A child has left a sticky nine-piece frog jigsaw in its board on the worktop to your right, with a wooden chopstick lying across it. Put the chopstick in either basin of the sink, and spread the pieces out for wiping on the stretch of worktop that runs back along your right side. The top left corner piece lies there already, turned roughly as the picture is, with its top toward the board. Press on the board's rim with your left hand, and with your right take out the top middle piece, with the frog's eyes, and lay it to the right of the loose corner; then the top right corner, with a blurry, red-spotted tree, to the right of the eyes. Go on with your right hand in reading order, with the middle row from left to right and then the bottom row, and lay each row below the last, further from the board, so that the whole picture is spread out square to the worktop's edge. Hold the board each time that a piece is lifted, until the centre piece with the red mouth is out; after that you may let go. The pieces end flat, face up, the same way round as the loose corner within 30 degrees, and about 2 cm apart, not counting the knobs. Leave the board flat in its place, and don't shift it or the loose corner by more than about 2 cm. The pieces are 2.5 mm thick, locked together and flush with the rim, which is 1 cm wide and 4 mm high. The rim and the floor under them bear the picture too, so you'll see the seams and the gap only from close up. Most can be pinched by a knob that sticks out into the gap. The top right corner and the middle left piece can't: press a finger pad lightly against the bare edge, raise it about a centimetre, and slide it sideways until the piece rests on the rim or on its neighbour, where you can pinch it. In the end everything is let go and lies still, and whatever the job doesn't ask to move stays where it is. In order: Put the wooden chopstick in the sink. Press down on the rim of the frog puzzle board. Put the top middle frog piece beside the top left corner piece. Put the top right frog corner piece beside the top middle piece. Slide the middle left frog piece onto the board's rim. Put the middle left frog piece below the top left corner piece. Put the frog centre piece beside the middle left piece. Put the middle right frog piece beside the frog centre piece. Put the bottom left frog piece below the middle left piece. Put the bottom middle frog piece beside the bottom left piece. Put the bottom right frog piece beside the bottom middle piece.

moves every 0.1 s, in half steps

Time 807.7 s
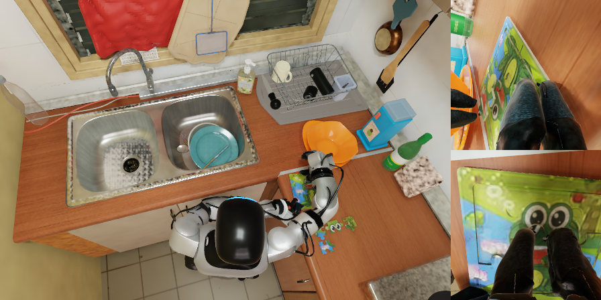C562 R591743350500600505599499516012e581689313 L584747325590541516470584454000e498721316

R508498497 L450580520490490534500
R507496500 L450580520490490534500
R506496501 L450580520490490534500
R506496501 L450580520490490534500
R504498499 L450580520490490534500
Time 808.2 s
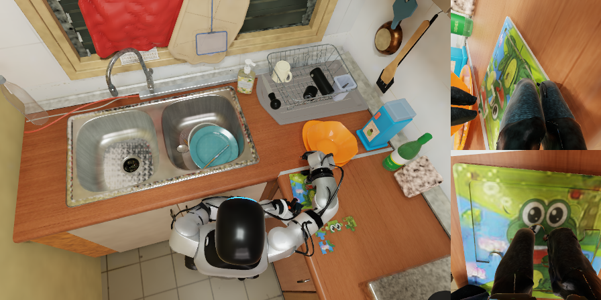C562 R592743350501600504599498516012e582689313 L584747325590541516470584454000e498721316

L450580520490490534500
L450580520490490534500
L450580520490490534500
L450580520490490534500
R512500475 L450580520490490534500
R523500445498498501500 L450580520490490534500
R526500426497496502500 L450580520490490534500
